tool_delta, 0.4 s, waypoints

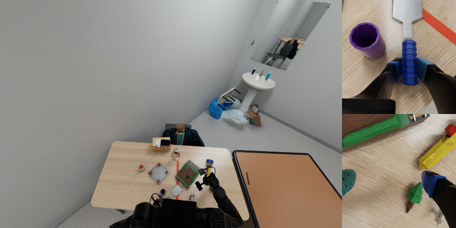R 278 1112 345, -8 96 26, 89 -5 46, 95. L -24 1171 216, 52 70 49, 67 1 -74, 20. Camera 1195, 2 72 70, 100 -2 0

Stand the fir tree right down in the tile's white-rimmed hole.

R431552509504452528499 L501500504500501500480
